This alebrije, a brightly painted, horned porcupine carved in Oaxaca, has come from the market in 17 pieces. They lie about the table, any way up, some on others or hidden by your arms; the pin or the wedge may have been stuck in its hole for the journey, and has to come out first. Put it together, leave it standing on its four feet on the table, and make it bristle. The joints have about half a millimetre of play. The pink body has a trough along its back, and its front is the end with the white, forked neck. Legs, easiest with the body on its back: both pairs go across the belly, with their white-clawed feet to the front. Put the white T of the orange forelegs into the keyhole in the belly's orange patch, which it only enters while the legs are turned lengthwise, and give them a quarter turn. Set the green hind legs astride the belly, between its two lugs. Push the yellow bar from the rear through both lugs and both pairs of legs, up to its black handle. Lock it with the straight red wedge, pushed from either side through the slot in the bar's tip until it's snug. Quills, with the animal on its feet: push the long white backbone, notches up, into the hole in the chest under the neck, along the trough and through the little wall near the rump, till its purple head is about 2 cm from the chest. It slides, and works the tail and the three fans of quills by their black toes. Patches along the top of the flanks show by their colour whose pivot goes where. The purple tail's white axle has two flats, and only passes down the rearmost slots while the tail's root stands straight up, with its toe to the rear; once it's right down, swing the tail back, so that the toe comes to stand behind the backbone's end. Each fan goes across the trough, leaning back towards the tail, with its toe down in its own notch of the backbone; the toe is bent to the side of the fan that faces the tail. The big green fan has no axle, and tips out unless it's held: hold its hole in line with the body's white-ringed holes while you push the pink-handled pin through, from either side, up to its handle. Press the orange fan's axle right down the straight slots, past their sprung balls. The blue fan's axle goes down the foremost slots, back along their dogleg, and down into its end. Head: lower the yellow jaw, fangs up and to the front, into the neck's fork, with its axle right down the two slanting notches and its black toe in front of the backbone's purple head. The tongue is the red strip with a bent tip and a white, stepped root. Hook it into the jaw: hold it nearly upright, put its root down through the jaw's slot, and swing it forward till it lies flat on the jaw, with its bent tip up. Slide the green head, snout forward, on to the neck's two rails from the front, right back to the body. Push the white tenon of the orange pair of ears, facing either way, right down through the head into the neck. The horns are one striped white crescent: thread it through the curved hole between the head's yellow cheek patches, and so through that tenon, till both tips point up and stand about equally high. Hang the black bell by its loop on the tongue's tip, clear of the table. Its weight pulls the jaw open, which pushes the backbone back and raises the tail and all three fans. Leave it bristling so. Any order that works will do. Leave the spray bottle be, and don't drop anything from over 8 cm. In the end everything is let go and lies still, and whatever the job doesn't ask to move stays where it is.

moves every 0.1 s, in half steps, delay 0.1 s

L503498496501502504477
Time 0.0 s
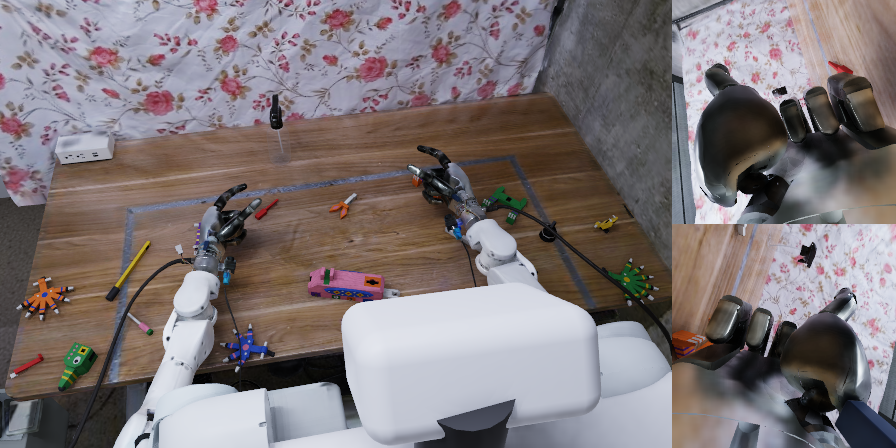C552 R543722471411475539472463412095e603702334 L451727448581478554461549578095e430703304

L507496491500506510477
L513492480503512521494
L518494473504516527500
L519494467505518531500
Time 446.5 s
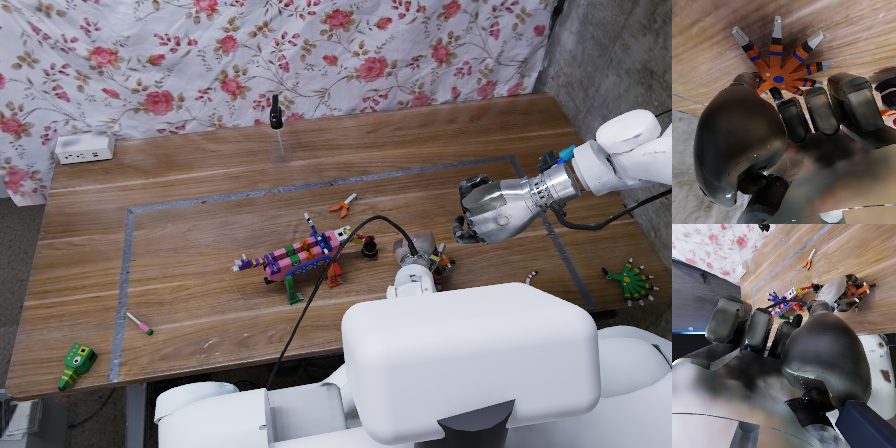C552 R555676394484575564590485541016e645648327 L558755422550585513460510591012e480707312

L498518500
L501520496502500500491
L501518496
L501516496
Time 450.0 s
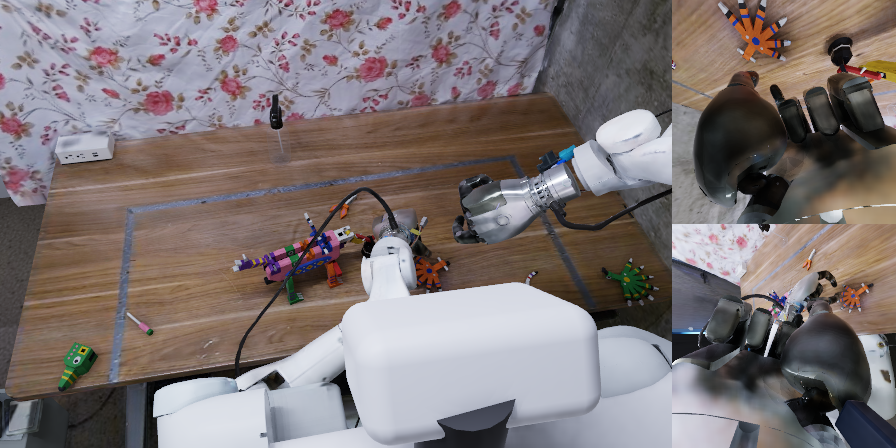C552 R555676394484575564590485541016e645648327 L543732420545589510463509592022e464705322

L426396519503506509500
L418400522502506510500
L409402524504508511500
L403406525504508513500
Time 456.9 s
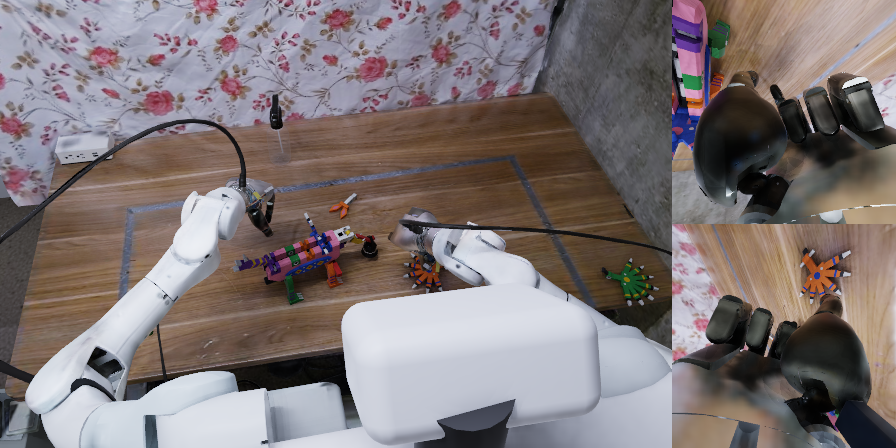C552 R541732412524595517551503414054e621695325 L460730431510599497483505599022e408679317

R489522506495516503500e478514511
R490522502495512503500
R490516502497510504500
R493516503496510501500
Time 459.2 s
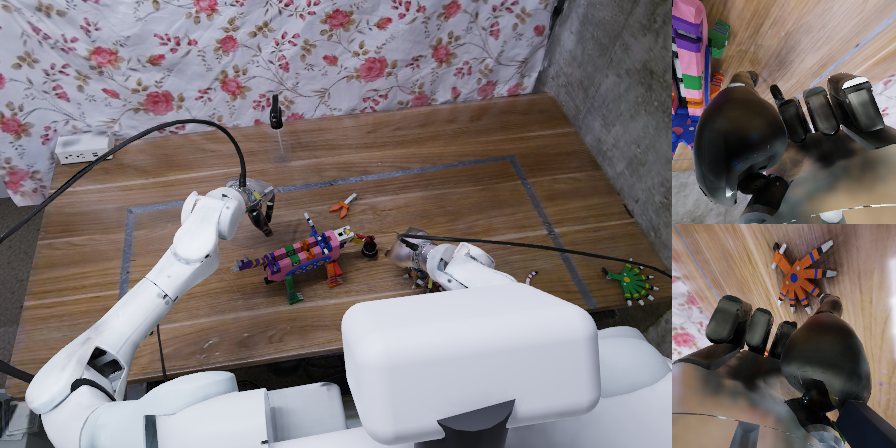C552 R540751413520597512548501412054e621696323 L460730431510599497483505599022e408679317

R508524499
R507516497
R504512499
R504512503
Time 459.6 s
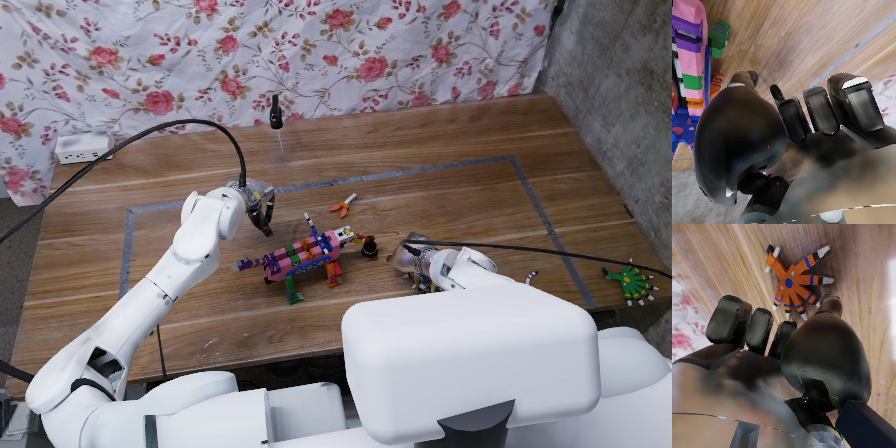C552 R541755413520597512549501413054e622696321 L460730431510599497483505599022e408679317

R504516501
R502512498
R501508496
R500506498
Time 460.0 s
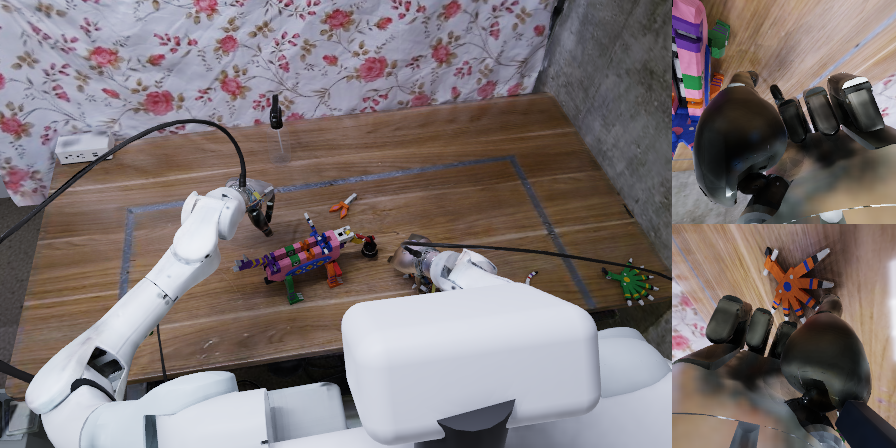C552 R542757413520597513549501413054e622696321 L460730431510599497483505599022e408679317

R500506498500498500486
R500506498500500498486
R500506498500500498460
R498506498498500500460
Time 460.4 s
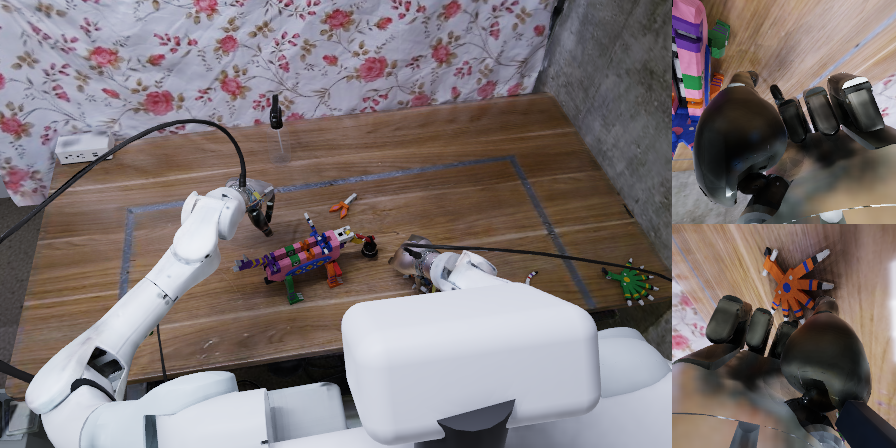C552 R542758413521597513550501413038e622696321 L460730431510599497483505599022e408679317

R498502500498500500470
R498502498500500500470
R498502498500500500470
R499502496
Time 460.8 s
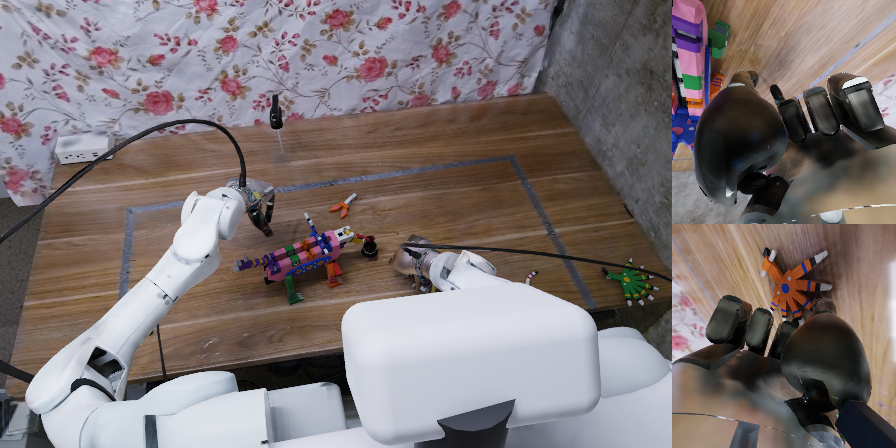C552 R542758414521597513549501413034e621696321 L460730431510599497483505599022e408679317

R499502496
hold
R498502498
R498502498
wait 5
R500494498
R502486498
R510456504497500504490
R521428511499500506490
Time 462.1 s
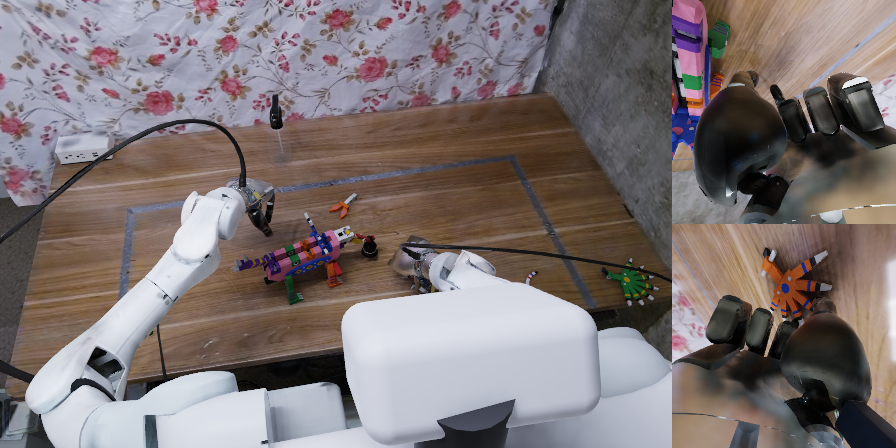C552 R542757412520597511550500413034e622695321 L460730431510599497483505599022e408679317

R535402522498500512490
R541392523496500516490
R544382529495504519490
R536378528492504523490
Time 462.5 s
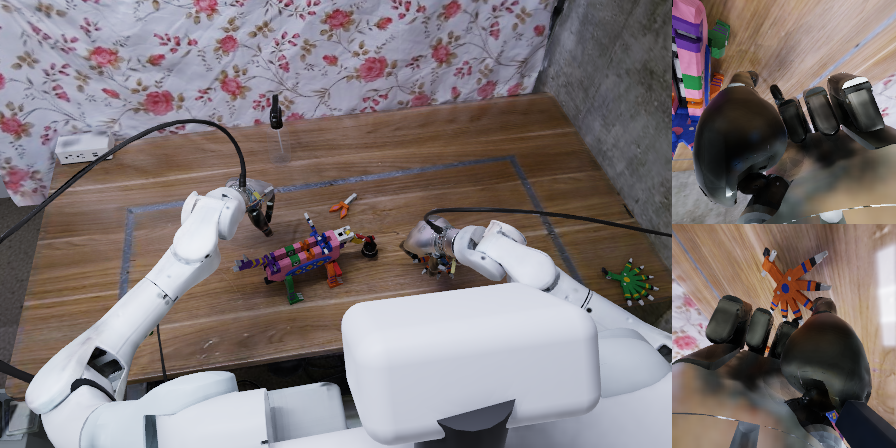C552 R547740413510599505550500413034e629688323 L460730431510599497483505599022e408679317

R526378526490502527490
R520378529489504531490
R512382528489504533490
R500386526489504533490
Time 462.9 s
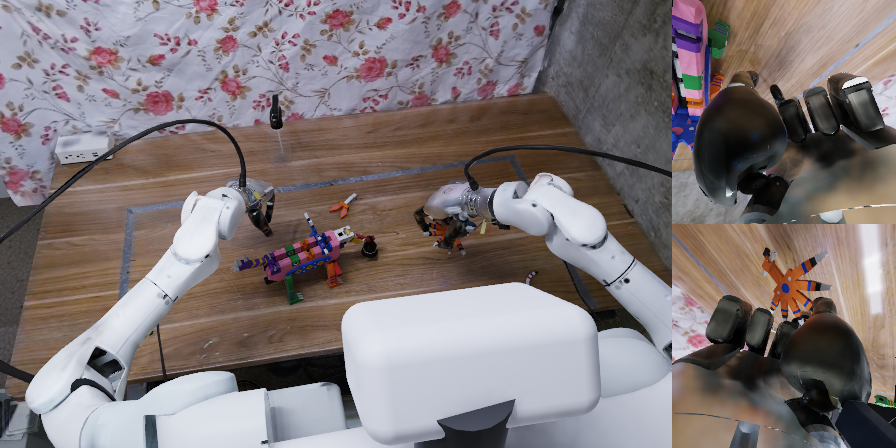C552 R550718416489599494549500413034e634681325 L460730431510599497483505599022e408679317

R486396522487504532490
R477404521487504534490
R463418517487504534490
R453428513487504534490e489498529
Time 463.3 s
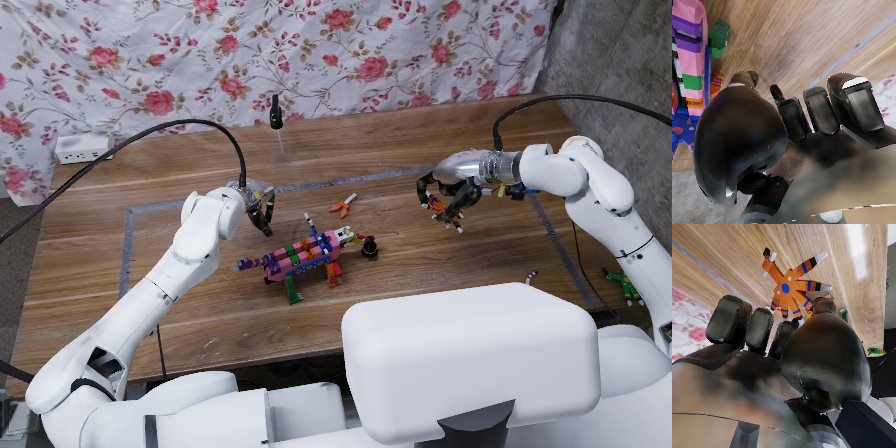C552 R546700418466593483547502412034e632681330 L460730431510599497483505599022e408679317

R443442505485502532490e488500524
R441456503485502530490
R453470503491502521490
R449478502491502521490
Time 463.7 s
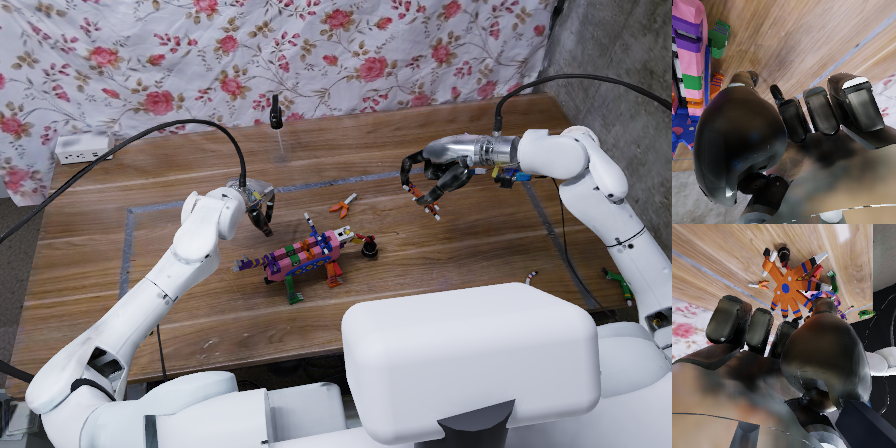C552 R535690419447581475545502411034e628683335 L460730431510599497483505599022e408679317

R437478500490502525490
R438484496490500523490
R438490496491500521490
R432492497489502521490
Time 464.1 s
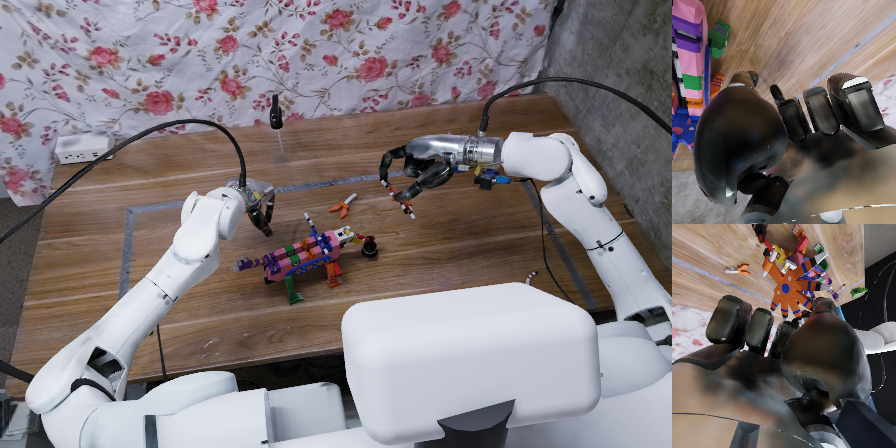C552 R523686418435570470544503410034e622688337 L460730431510599497483505599022e408679317

R426494495488500522490
R424498492491500521490
R426504493491500519490
R424508492489500519490
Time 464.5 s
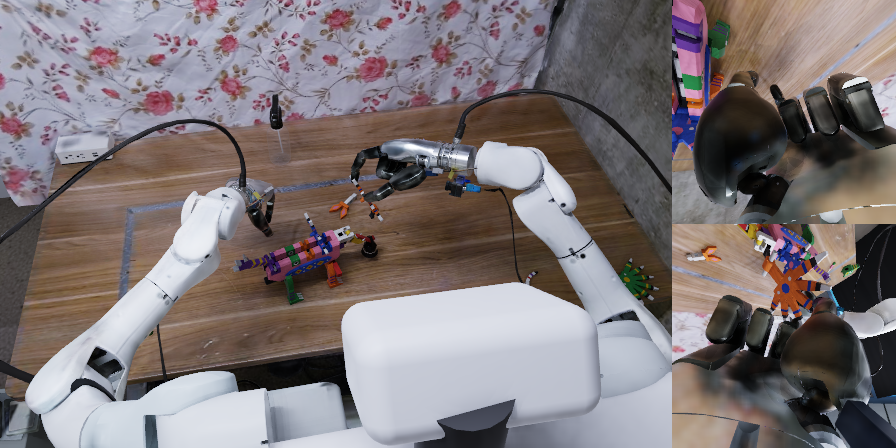C552 R509686417425557466543502410034e615694338 L460730431510599497483505599022e408679317

R454504497494500511490
R454508495495500509490
R444512497494502513490
R427518491492500515490
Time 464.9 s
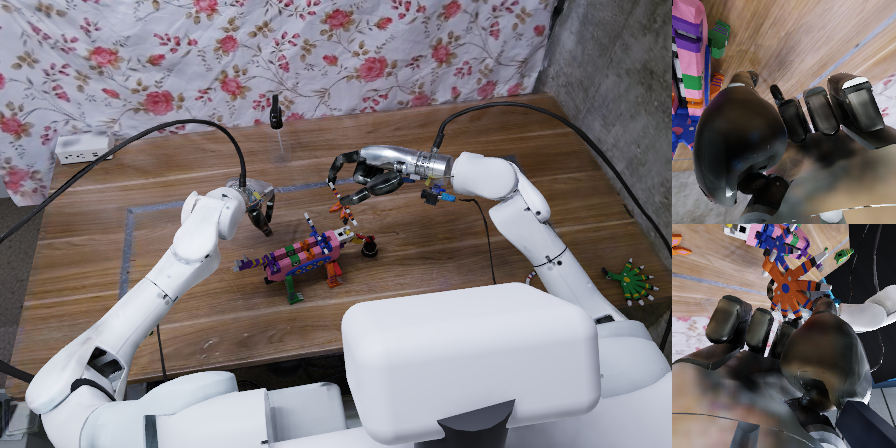C552 R498688416420548463543502410034e608698338 L460730431510599497483505599022e408679317

R455512493495500509490
R460516494497500508490
R458522499499502508490
R453528493497500508490
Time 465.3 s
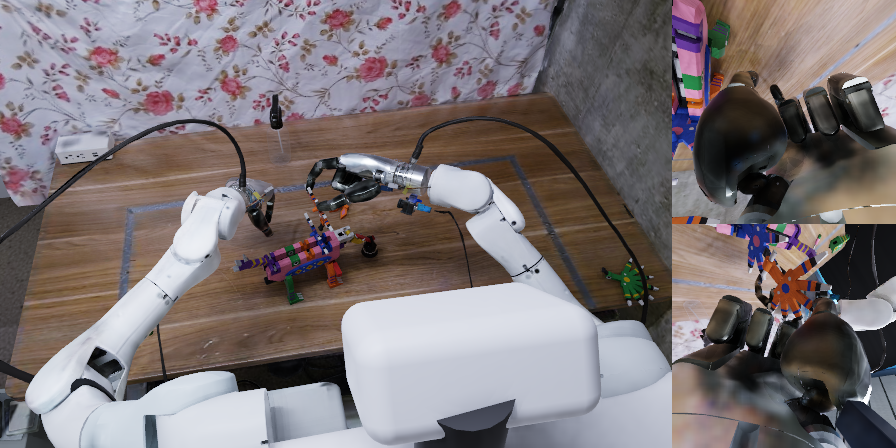C552 R488691415417541462542502409034e602701337 L460730431510599497483505599022e408679317

R463522492497500506490
R477522494e494502499
R486522498e500500500
R492522499498500500490
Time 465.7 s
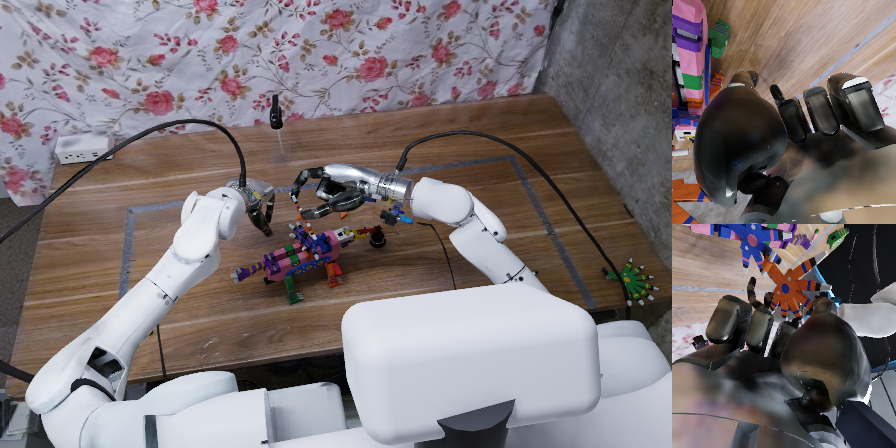C552 R481695414415537462542502409034e599703336 L460730431510599497483505599022e408679317

R494518501
R496514501
R496514499500500502490
R498516500
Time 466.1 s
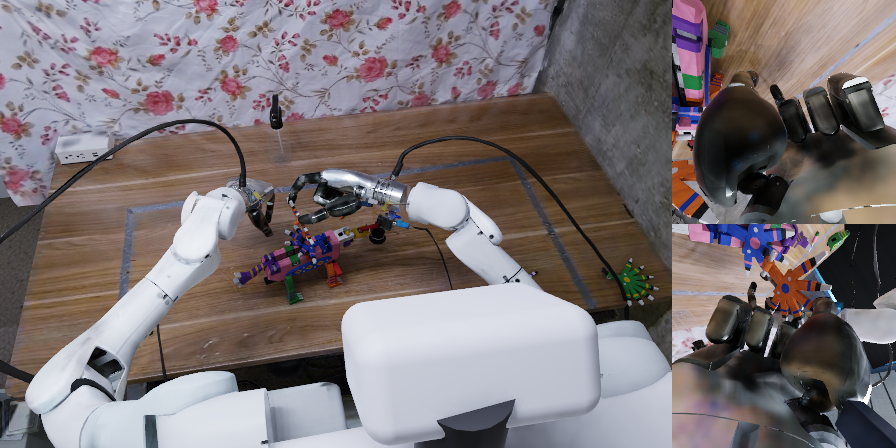C552 R480698414415537461542501409034e598704336 L460730431510599497483505599022e408679317

R500518500
R500516502
R500514502
R502512500
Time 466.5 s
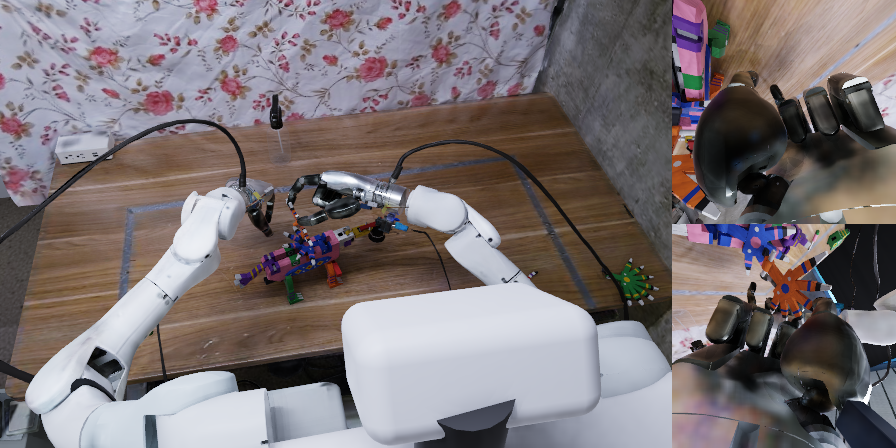C552 R479699414415535461542503409034e598704335 L460730431510599497483505599022e408679317

R502512500
R502512500
R502512500
R502512502
R502512502
R502512500
R502506500
R502500500
R502490500
R502480500
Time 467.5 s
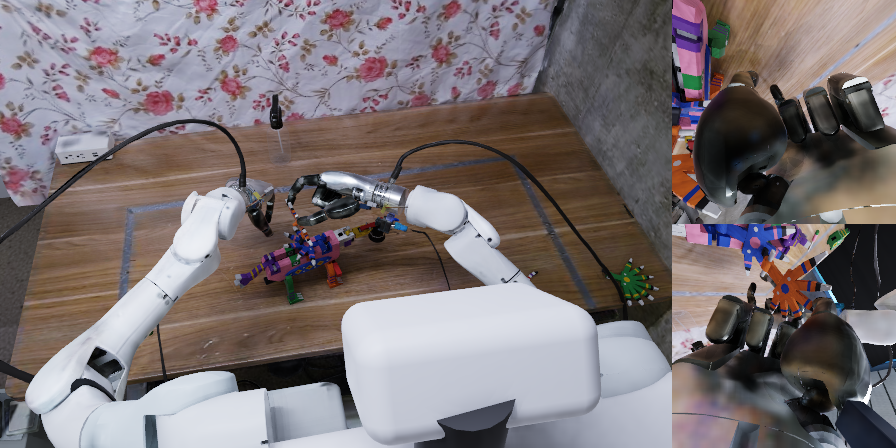C552 R479699414415535461542502409034e598704335 L460730431510599497483505599022e408679317

R504472503
R503466505
R503466507
R503466505
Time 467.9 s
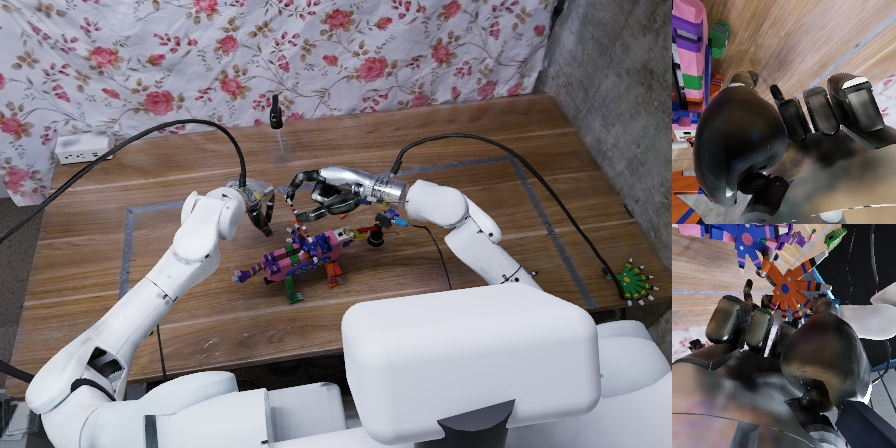C552 R479695413415536461542501409034e598703336 L460730431510599497483505599022e408679317

R503466505
R503466505
R503466505
R503464505
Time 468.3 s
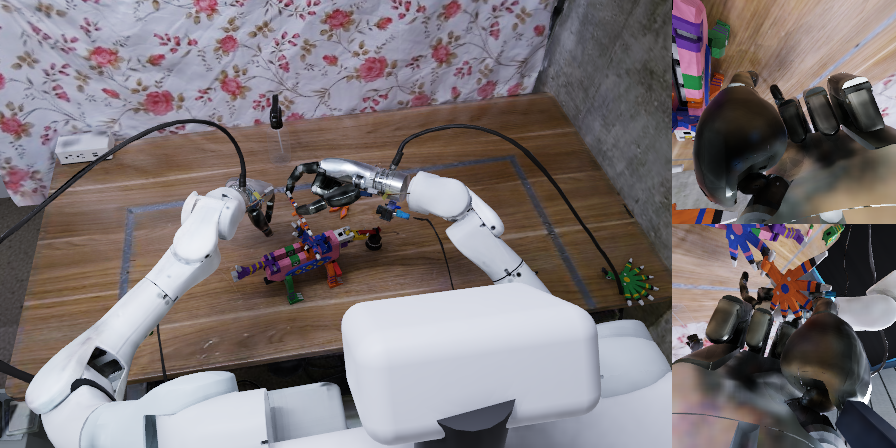C552 R479690413415536461542501409034e598703338 L460730431510599497483505599022e408679317

R501464504
R501464504
R502470502
R504474503
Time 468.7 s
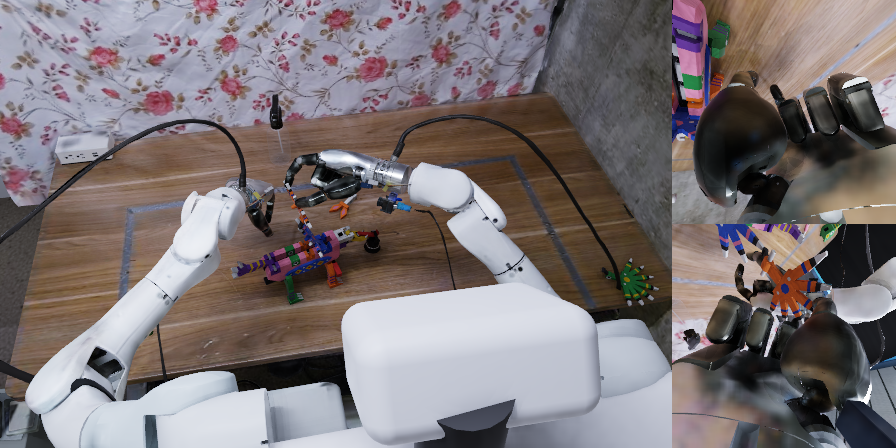C552 R479684413415536461542501409034e597702340 L460730431510599497483505599022e408679317

R503484505
R503490505
R501494504
R501494504
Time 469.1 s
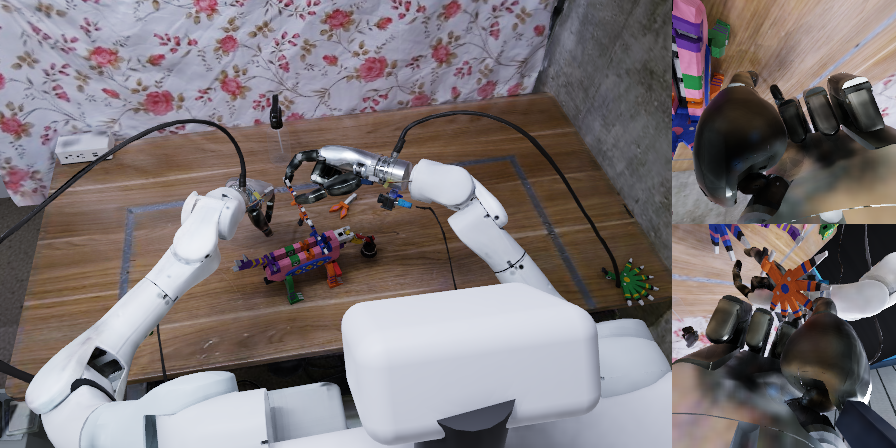C552 R479682413415536461542501409034e597701340 L460730431510599497483505599022e408679317

R503494505
R503494505
R503494505
R503494505
R503494505
R502496502
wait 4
R500510500
R498520498498500502490
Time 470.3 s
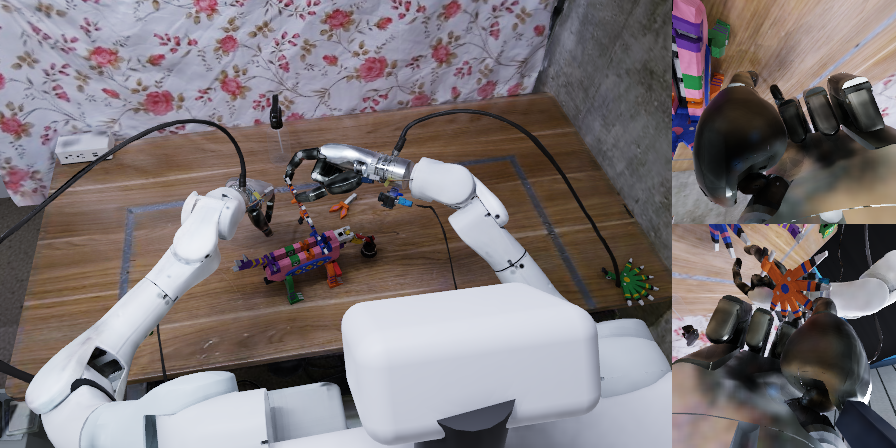C552 R479682414415536461542501409034e597701340 L460730431510599497483505599022e408679317

R498534498497500504490
R498544498
R499548496
R499546496
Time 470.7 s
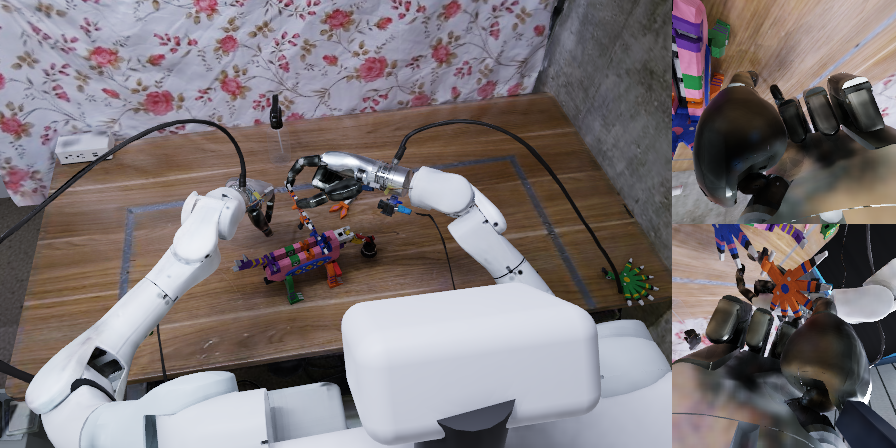C552 R480687414414534461542502409034e597703338 L460730431510599497483505599022e408679317

R499534496
R498528498
R498526498
R500528498
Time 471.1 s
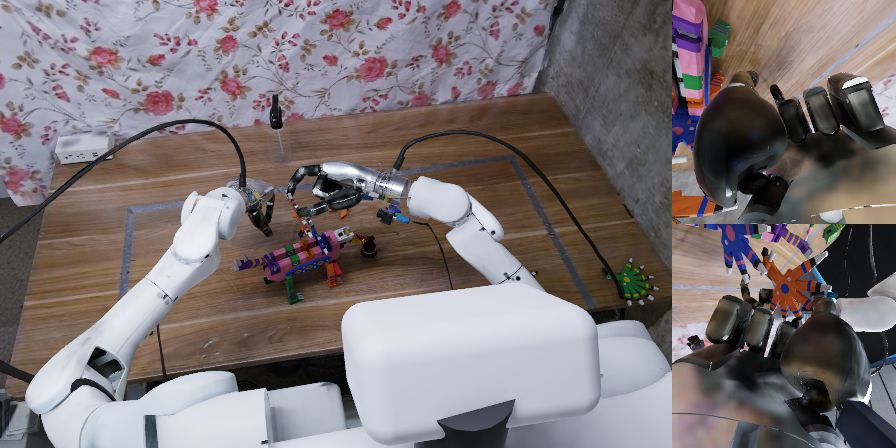C552 R479693414414534461542502409034e598704336 L460730431510599497483505599022e408679317

R501524496
R500518498
R498516498
R498518498
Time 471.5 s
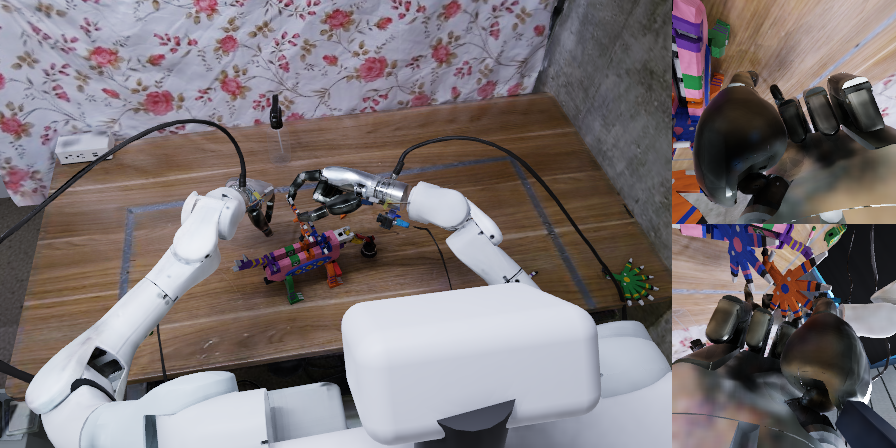C552 R480696414414534461542501409034e598704335 L460730431510599497483505599022e408679317

R499522496
R499518496
R498510498
R498506498
